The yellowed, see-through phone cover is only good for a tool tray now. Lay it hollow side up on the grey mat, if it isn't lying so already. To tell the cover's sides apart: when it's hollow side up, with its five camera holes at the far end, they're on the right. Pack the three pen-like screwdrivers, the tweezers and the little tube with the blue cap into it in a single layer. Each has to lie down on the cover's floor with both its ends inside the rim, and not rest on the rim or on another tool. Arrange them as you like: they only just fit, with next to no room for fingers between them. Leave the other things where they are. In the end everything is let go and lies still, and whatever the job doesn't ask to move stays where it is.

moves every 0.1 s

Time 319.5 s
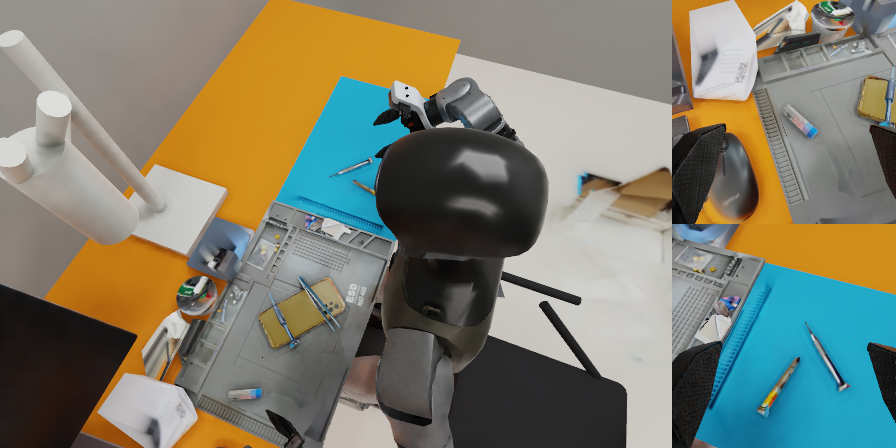C563 R517646371419558497501507600083e579638346 L467646240438557555565497576082e529644220

R495504489501491499500
R491508477502481498500
R486513463503469497500
R483515454504461496500
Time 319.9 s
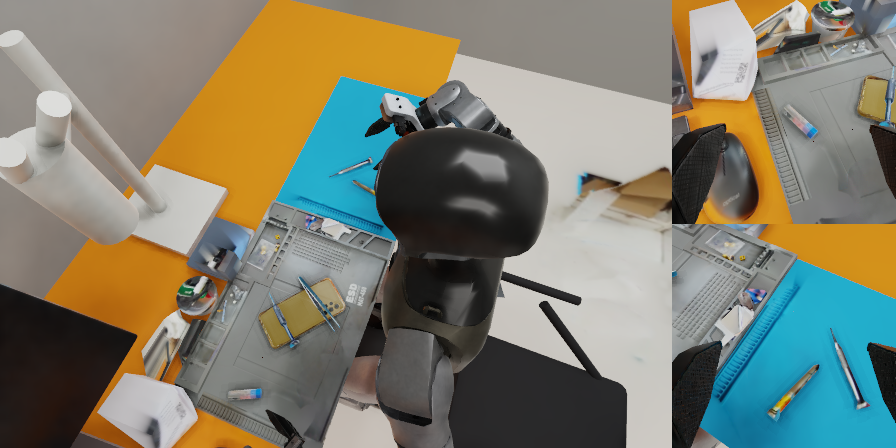C563 R514649362423560480478505597083e579637347 L467646240438557555565497576082e529644220

R481517450504458496500
R482519449503457495500e488486524
R483519449503458496500e482485529
R484519449503458496500
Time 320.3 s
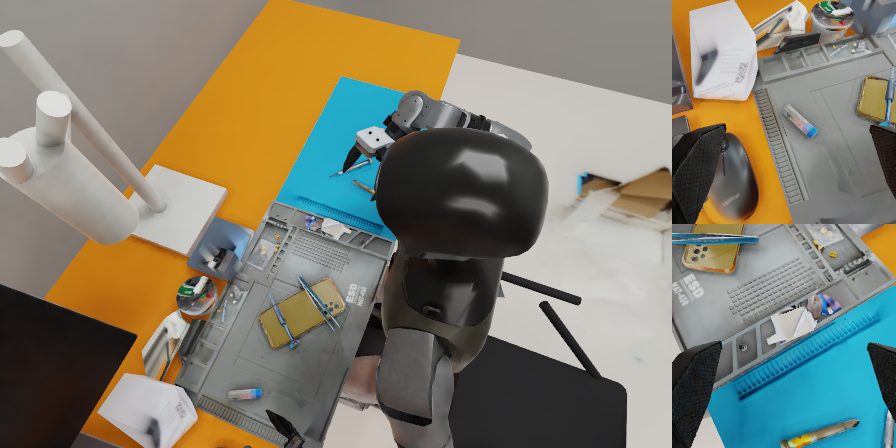C563 R508655346445567449433502574083e573633355 L467646240438557555565497576082e529644220

R483519449502458498489
R486521451503458497489
R488524453504459496482
R491525454504459495487
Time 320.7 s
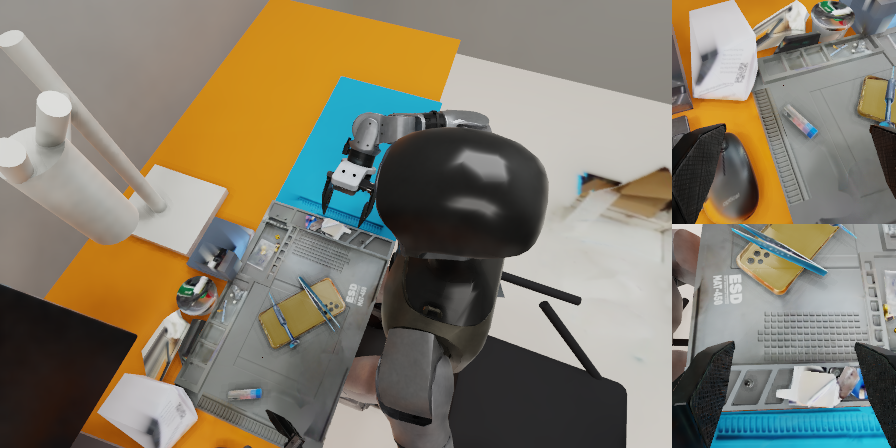C563 R500660329475570433406498533065e556633364 L467646240438557555565497576082e529644220

R492526455505458495481
R494528456505458495487
R493528456506458497484e432509488
R491528456507459498490e432505479
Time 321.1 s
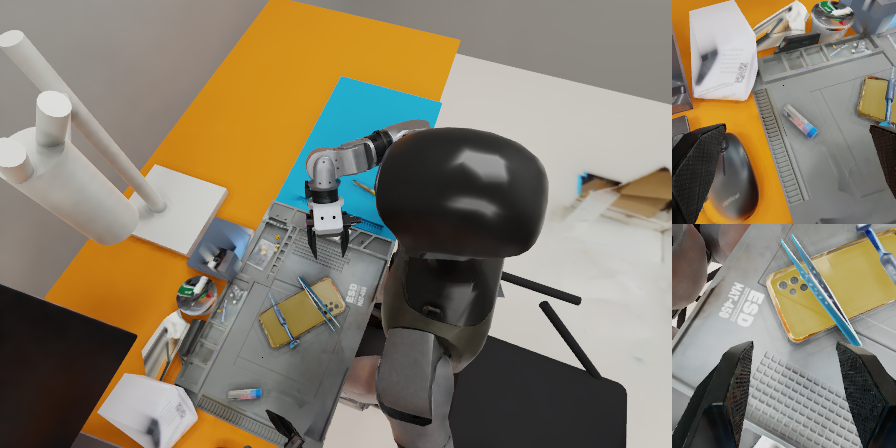C563 R495668312510574433401498483044e532637362 L467646240438557555565497576082e529644220

R490527457507461499490
R488526457507463499495
R489521469506472501500
R489515478505479502500
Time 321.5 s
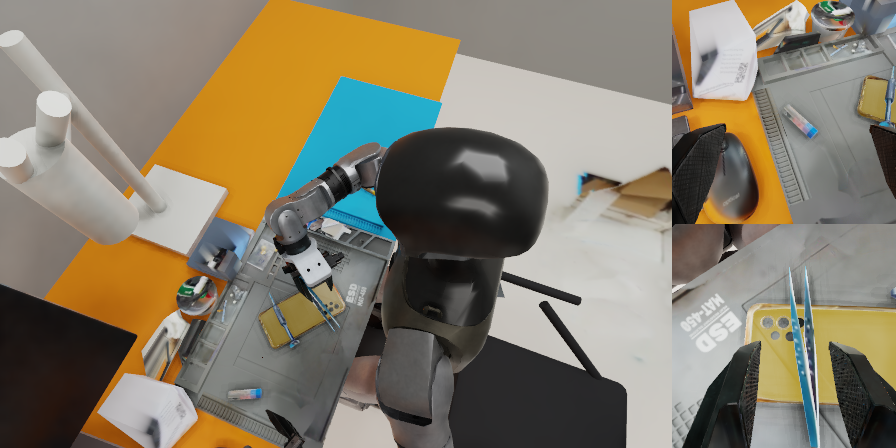C563 R492675298534577446415500447038e514639350 L467646240438557555565497576082e529644220

R493507491503489501500e481490487
R495501495501494501500e488489495
R499497499
R499496496
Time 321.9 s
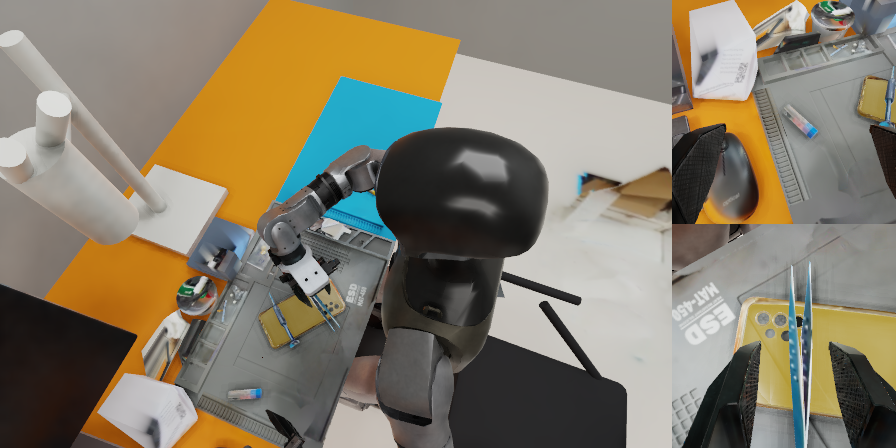C563 R492678296539578452420503440038e510637347 L467646240438557555565497576082e529644220

R497494497
R497494497
R498495497
R499496498
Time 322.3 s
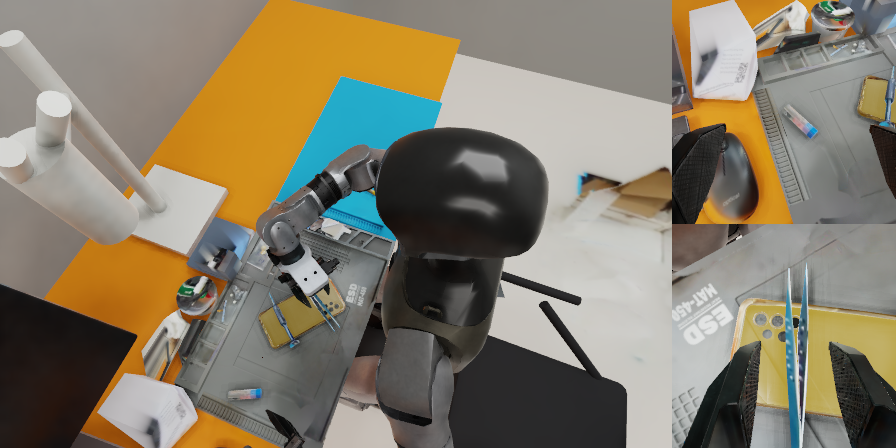C563 R491677296539578452421502439038e509636347 L467646240438557555565497576082e529644220

R499497498
R499498499
hold
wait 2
R500507499
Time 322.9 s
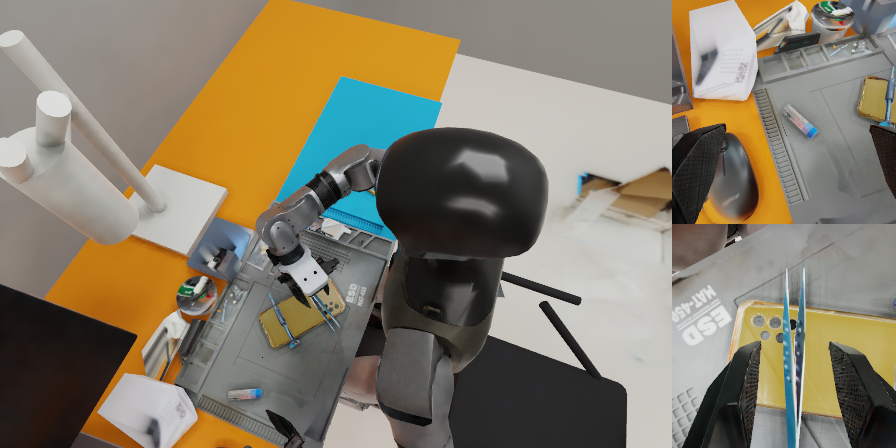C563 R491677296539578451421501439038e509636346 L467646240438557555565497576082e529644220

R500514498
R500519499
R501520501e498499498
R501518502e497496499
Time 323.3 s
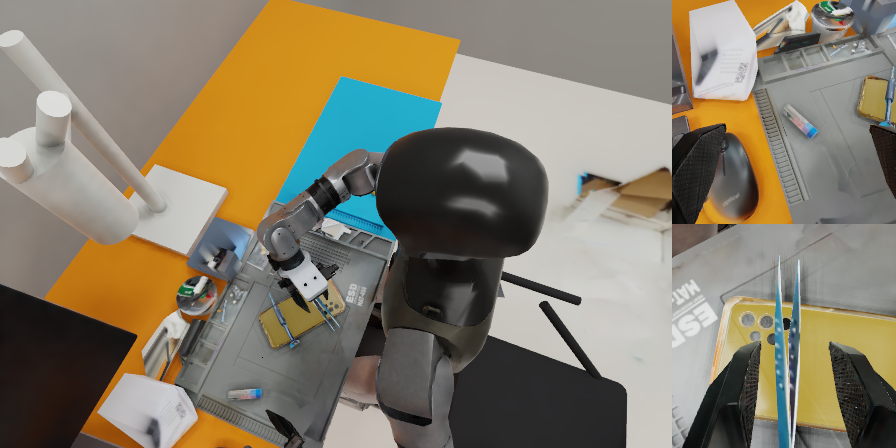C563 R490681294538578451421500439038e509637345 L467646240438557555565497576082e529644220

R503516502
R503511501
R502506501
R502504501501500500476
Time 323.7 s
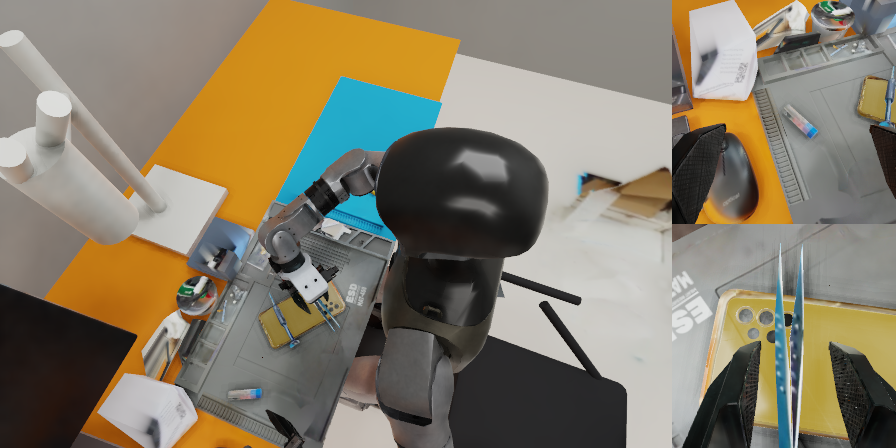C563 R490684295538578451421500439033e508636345 L467646240438557555565497576082e529644220

R502503501501500500476
R502503502501500500486
R502503502
R502503502
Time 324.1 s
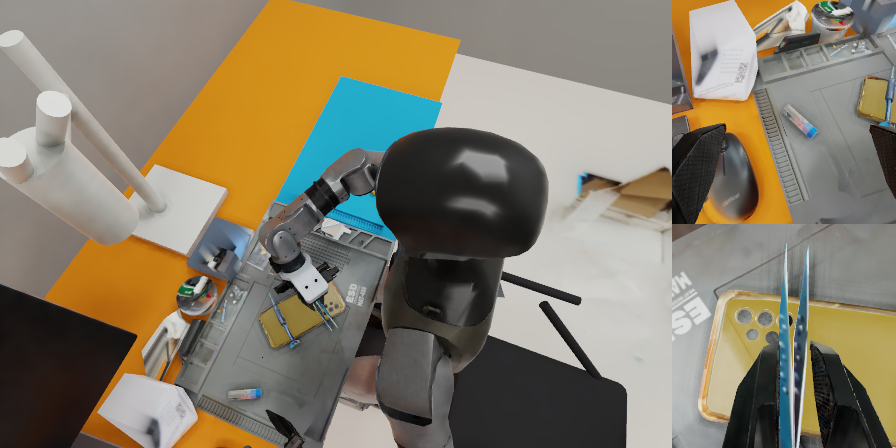C563 R490684294538579451421500439015e508636345 L467646240438557555565497576082e529644220

R502503502
R502502502
R502502501
R501501501
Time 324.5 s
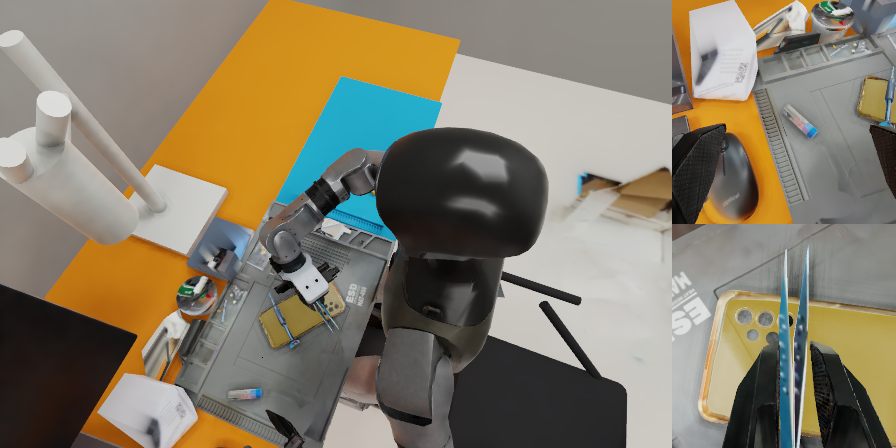C563 R491684294537579451421499439015e508636345 L467646240438557555565497576082e529644220

hold
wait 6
R500490500
R500480500
R500465503499503500500 L501506510498502499494
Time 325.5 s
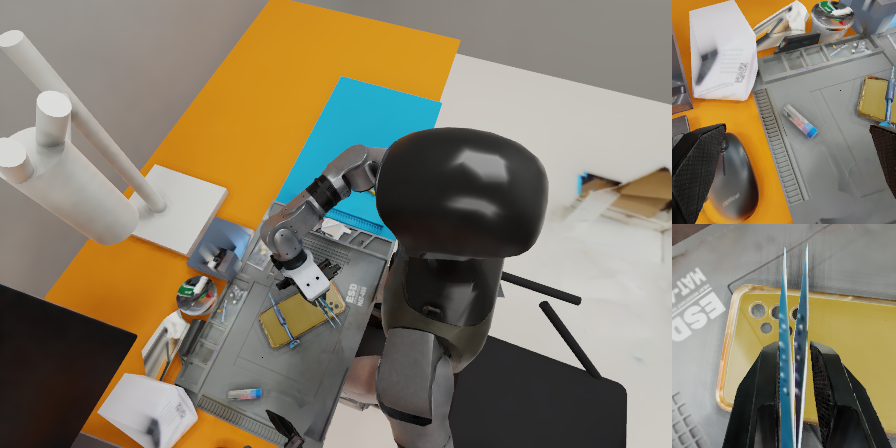C563 R491682297538580453420503440015e509635348 L467647241439557555565497576081e529644220

R499453503497505501500 L502511519497504498494
R501457516496516501500e515474534 L504522537494508495483e495501500
R504465525496525502500e529475540 L506529548491510494486e488500499
R506476534497533501500 L510536563490514491477
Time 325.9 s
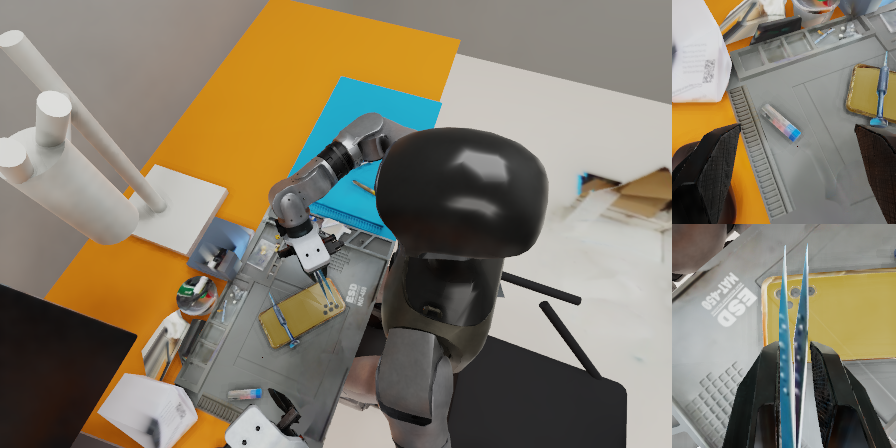C563 R492671307527580447408504460015e516627359 L467654252445564553570500572061e525644221

R507482532496534502500 L511540569489515491484
R503485535497535503500 L515542572490516489479
R501485536497535504500 L518543569490515488486
R500485537498535505500 L520542557490513488489
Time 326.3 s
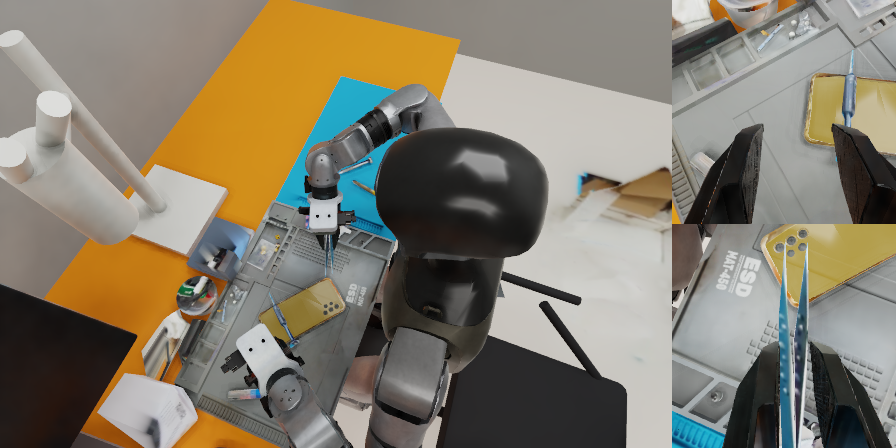C563 R496669322502580440400505504015e534620369 L467665276458574553580503560037e508646224

R500486539498536505500 L521540549490512488495
R499485540498534505500 L515530536493508492500
R498485541498532505500 L512521528495507494500e481499514
R495486532498524506500e525478495 L508512514497504497500e489493501
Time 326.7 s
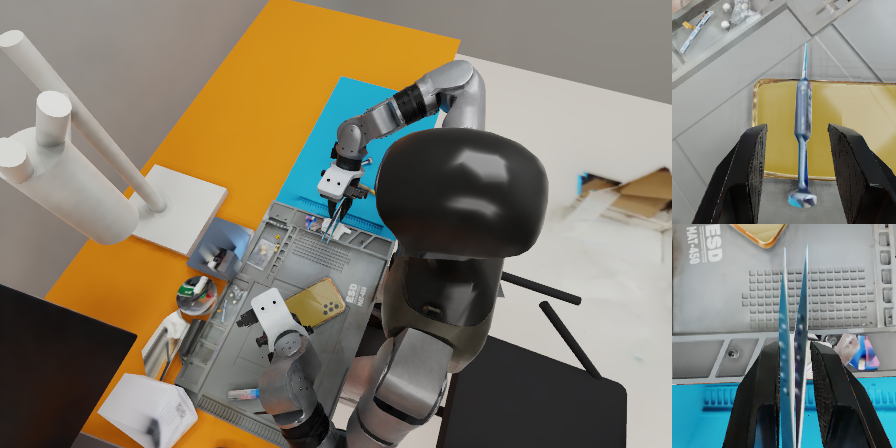C563 R499667337478581446410505543015e549610370 L471675288469581549585501552033e499648232

R494489525498518506500e516485495 L504504508
R490490513499509506500 L503499506
R488489508500504506500 L500497504
R491492502500501504500 L500497503
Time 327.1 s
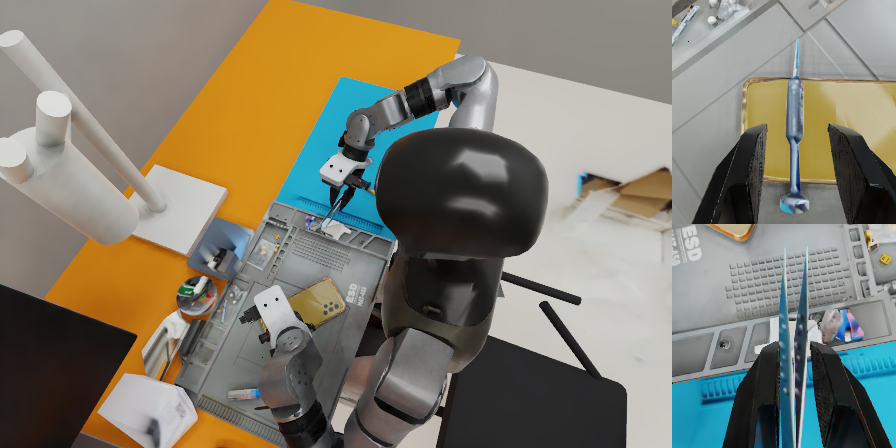C563 R498666342470580447415503553015e553607369 L472676289471582549586500552033e498647231

R493494502500501503500 L500497503
R494495501500501503500 L500497503
R494496502500501503500 L500498502
R496497501 L500499502
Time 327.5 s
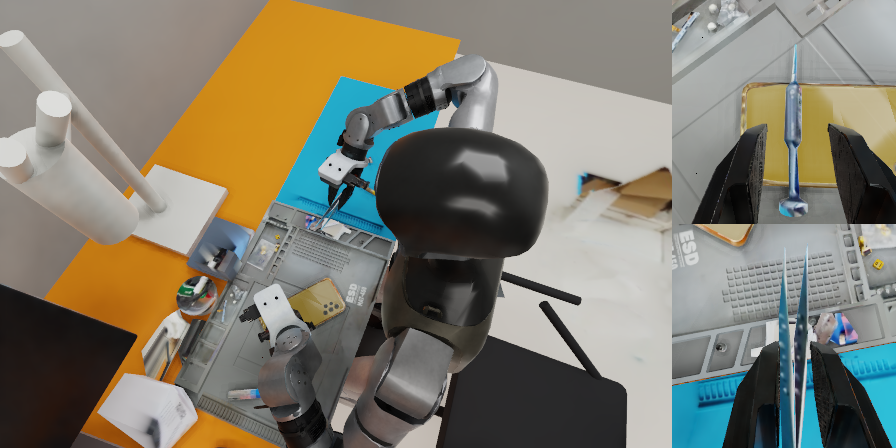C563 R497665342469579447415502553015e552607369 L472676289471581550586500551033e498647231

R497498501 L500500500
L499500500
hold
hold
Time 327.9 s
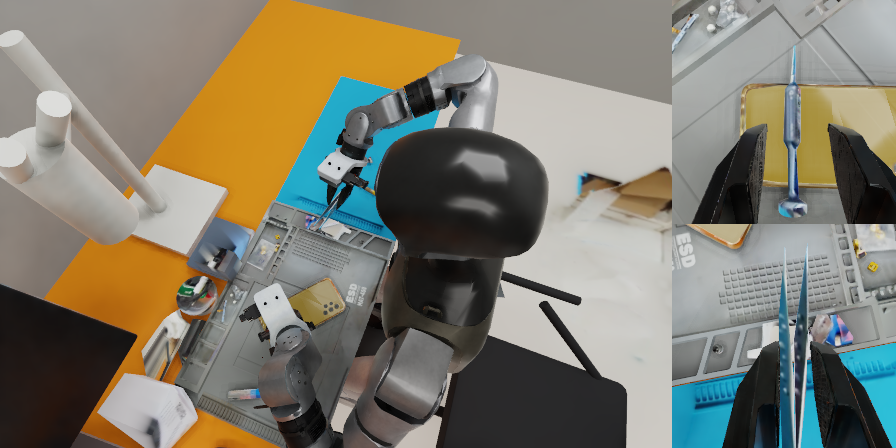C563 R497665342468579447415501553015e552607369 L472675289471581550586500551033e498647231

hold
L499507499
L499514497
L499517497
L498515498e503492489
